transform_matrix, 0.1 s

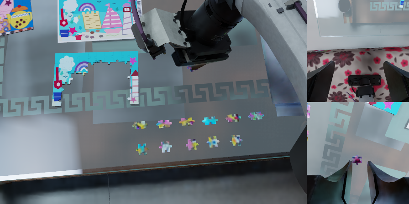R 459 -93 33, -12 48 -87, 95 30 3, 27. L 277 340 294, 50 -1 -87, -1 -100 1, 87. Camera 155 -28 704, 32 1 -95, -7 -100 -3
right matrix: -0.271 0.955 -0.123 0.459 0.823 0.296 0.484 -0.093 0.499 0.030 -0.866 0.033; gripper: 0.027
left matrix: 0.868 -0.006 0.496 0.277 -0.001 -1.000 -0.010 0.340 0.497 0.008 -0.868 0.294; gripper: 0.087

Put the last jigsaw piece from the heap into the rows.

right matrix: -0.254 0.955 -0.152 0.456 0.830 0.296 0.473 -0.094 0.497 -0.006 -0.868 0.018
left matrix: 0.868 -0.006 0.497 0.276 -0.001 -1.000 -0.010 0.340 0.497 0.008 -0.868 0.294
